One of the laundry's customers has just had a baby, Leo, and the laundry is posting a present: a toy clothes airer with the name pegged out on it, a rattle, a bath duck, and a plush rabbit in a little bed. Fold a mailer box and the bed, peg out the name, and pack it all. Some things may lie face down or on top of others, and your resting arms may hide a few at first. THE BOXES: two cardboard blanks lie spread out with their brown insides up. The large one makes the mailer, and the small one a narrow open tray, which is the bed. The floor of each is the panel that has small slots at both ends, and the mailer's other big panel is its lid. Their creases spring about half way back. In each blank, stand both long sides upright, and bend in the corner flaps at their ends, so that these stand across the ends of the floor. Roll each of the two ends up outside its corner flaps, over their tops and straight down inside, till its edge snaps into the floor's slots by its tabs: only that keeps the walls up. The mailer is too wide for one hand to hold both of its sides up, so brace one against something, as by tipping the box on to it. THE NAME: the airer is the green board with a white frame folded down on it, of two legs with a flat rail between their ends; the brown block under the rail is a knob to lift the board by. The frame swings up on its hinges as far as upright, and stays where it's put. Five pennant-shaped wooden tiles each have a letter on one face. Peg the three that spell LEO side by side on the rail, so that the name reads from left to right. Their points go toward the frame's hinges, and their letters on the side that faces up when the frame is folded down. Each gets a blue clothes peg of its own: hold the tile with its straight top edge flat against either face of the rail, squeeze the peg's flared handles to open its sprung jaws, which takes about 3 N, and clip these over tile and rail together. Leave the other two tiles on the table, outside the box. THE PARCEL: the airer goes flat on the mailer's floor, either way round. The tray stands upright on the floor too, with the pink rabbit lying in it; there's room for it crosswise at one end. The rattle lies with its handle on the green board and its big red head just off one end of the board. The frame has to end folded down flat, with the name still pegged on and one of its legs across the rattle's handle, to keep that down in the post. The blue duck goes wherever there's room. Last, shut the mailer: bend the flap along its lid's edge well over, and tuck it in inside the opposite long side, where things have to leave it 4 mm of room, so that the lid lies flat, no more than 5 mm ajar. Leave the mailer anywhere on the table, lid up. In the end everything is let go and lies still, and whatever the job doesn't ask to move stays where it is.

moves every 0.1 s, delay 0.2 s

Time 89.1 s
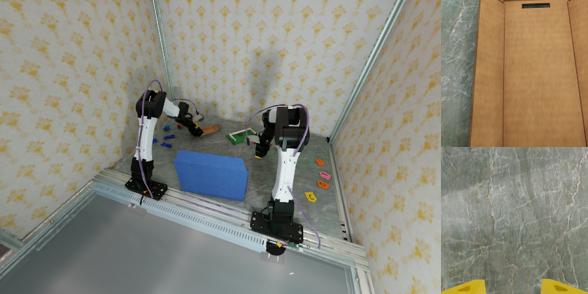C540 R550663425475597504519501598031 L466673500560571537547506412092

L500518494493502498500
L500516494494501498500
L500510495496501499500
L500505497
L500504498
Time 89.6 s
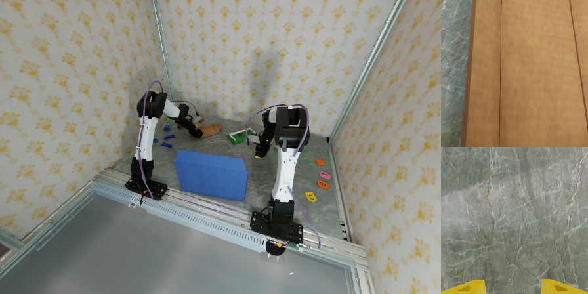C540 R550663425475597504519501598031 L467676499563571533546501411092

L500504498
L500504498
L499504498
L499504498
L499504498
L499503498
L499503498
L499504498
L499503498
L499503499
L499503498499500501492
L499503498499500501492
L499503499500500501484
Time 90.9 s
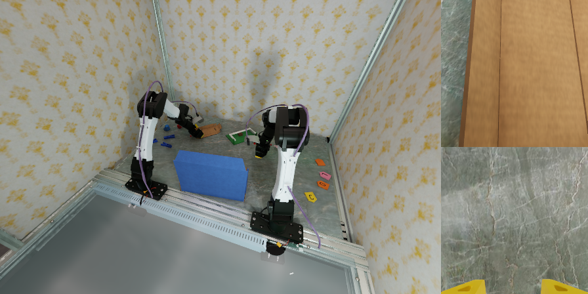C540 R550663425475597504519501598031 L467676499563571531545499411091

L498503501500499501484
L498502501501499502484
L498502502501499502484
L498502502501499502484
L498502501501499502484
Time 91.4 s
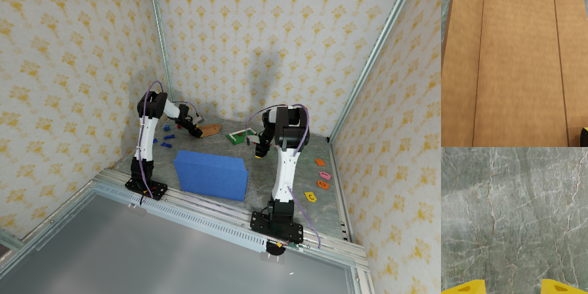C540 R550663425475597504519501598031 L467676498565570530544498410063

L498503500500499502488
L497503501500499502494
L496503501
L497504501
L497503501
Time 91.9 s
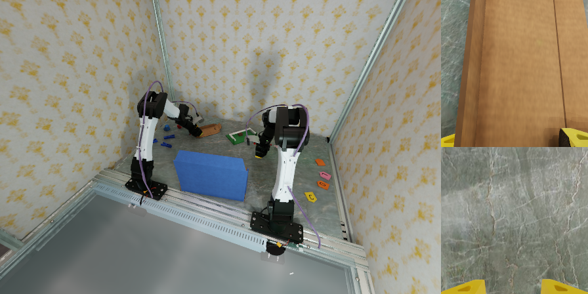C540 R550663425475597504519501598031 L468676498565570530544498410044

L497504501
L497503501
L497503501
L497503501
L497503501
L497503501
L497503501
L497503501
L497503501
L497503501
L497503501
L497503501
L497503501
L497503501
L497503501500499502514
L497503501500499502514
L498502500500499501508
L500502497
L500502497
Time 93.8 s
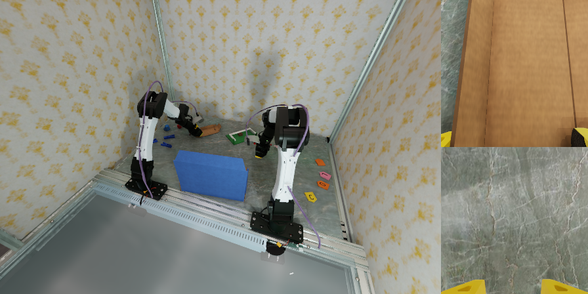C540 R550663425475597504519501598031 L467676499564570532545500411057

L500502497
L500502497
L500502497
L500504497
L500506497
L500506497
L500506496
L500506496
L500506497
L500506496
L500506496
L500506496
L500506496
L500506496
L500506496
L500506496
L500506496
L500506496
L500506496498500500492
L500506496498500500492
L500506496498500500487
L500506496498500500491
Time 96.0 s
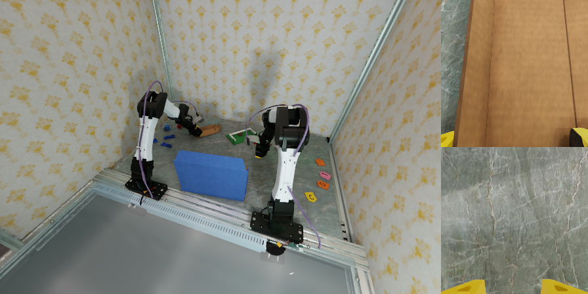C540 R550663425475597504519501598031 L467676500563570532545500411053

L500506496
L500506496
L500505496
L500505496
L501505496
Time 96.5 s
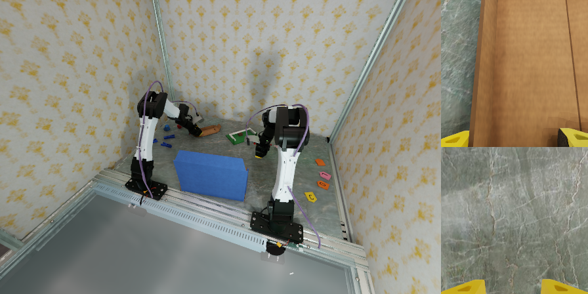C540 R550663425475597504519501598031 L467676500563570533545501411043

L501505496
L500505496
L500505496
L500505496
L500505496
L500505496
L500505496
L500505496
L501505496
L501505496
L500505496
L500505496
L500499496
L500492496
L500487496499500500517
L500483496498500500517
L501479492501501501518
L500475489504501502509
L501472486507502503513
L503468485510503503509
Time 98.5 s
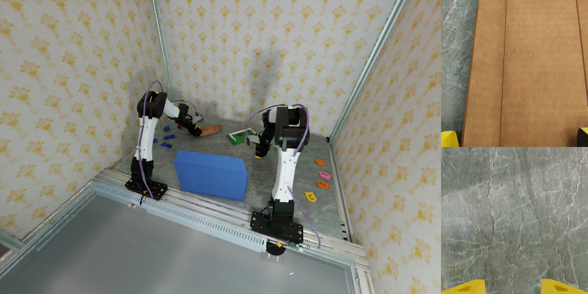C540 R550663425475597504519501598031 L465676501561571535547503412065

L506464489513503503513
L508461492515503502509
L508458495517504502512
L509455498519504501508
L510457503517504499505
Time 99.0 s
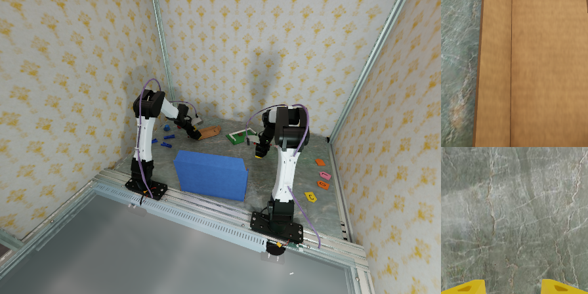C540 R550663425475597504519501598031 L463675494553576538547511412086

L511458507515504496500
L512459510513504494500
L512459510512503493500
L512459510512503493500
L512459510512503493500
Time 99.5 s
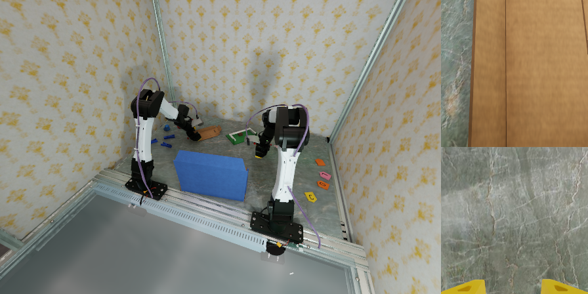C540 R550663425475597504519501598031 L462674491549577541545518413092

L512461510511503493500
L511464510510503494500
L510473507507503495500
L508485504504502496500
L506494501501502497500
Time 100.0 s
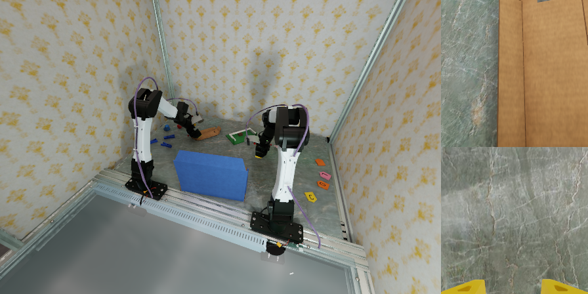C540 R550663425475597504519501598031 L463667494551572547545524414092

L504497501
L502498501
L501499501
hold
L500499502
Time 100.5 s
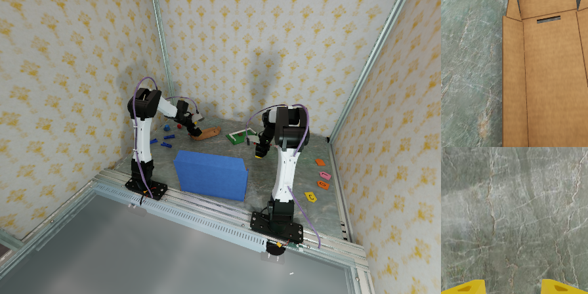C540 R550663425475597504519501598031 L465665494554570547544525414092

L500499502
L500499502
hold
hold
L499502500
L499502499
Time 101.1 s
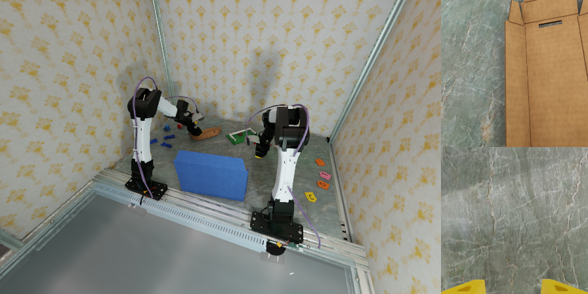C540 R550663425475597504519501598031 L465664494554569548544525414092

L499502499
L502504494
L505505489
L508506484
L508508480
L506507479
L504505481
L500506489502497501500
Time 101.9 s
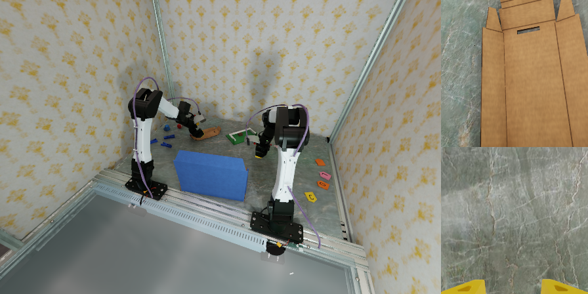C540 R550663425475597504519501598031 L469665491556569545542524412092

L497510495502497501500
L494513500502496501500
L493517500501496501500
L492523499500496502500
L492527498499496502500
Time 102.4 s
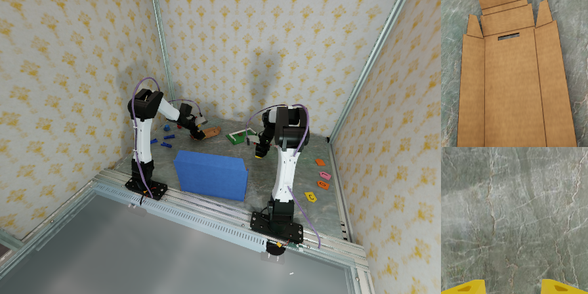C540 R550663425475597504519501598031 L472666487557568546541525412092

L491528497497496503500
L491528495496496503500
L489525498496497503500
L488523501497497503500
L487524503497497503500
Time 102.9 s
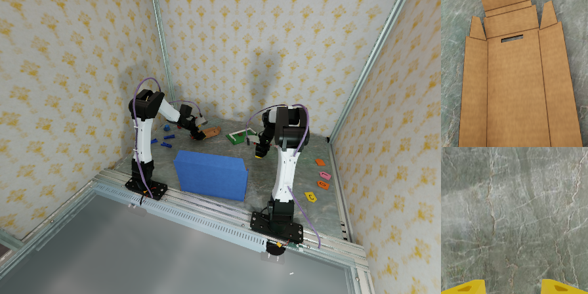C540 R550663425475597504519501598031 L472667488558566548542526413092

L487521506497497503500
L487520507494497501500
L489518506491498499500
L492520503487499497500
L493523497483499495500
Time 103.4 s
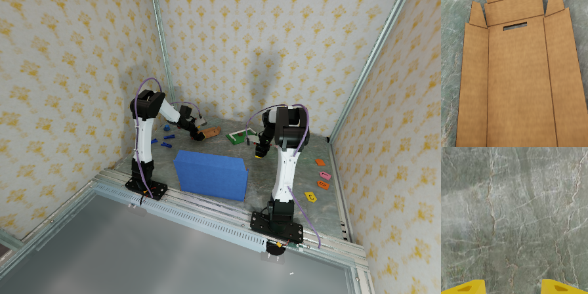C540 R550663425475597504519501598031 L470669490557567547543525413092

L494528493480499495500
L494529491479499494500
L494528490480499495500
L494525490484499496500
L494521490488499498500
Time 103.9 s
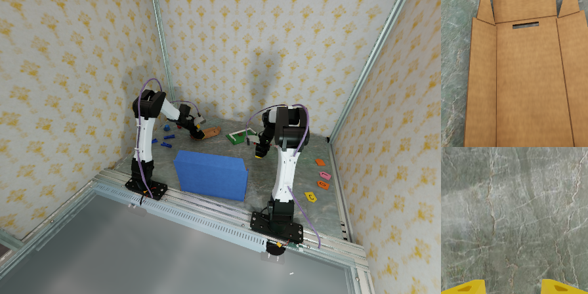C540 R550663425475597504519501598031 L470671492561569539544511411092

L495519490490499499500
L495518492492499500500
L494518493492499501500
L494518494493499501500
L494516494494499501500
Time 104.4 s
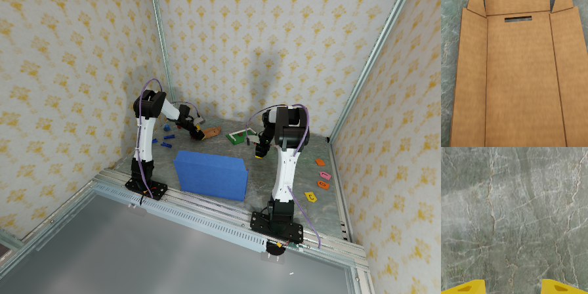C540 R550663425475597504519501598031 L470673491564569534544504410092

L496510495496499500500
L498505497
L499503497
L499503497
L499503498
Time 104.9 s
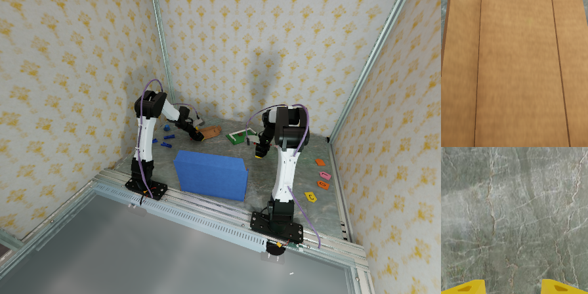C540 R550663425475597504519501598031 L469676490563571532545500411092

L499503498
L499503498
L499503498
L499503498
L499503498
L499502498
L499503498
L499502498
L499502499
L499502499
L499502499
L499502499
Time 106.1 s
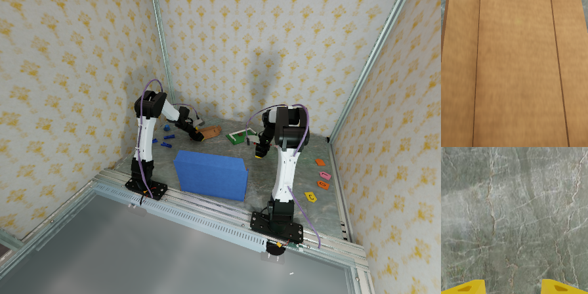C540 R550663425475597504519501598031 L469676490564570531545499411092

L499502499
L499502499
L499502499
L499502499499500501492
L499502499499500501492
L499502500500500502484
L499502500500500502484
L499501501500500502484
L499501500500500502484
L499501500500500502484
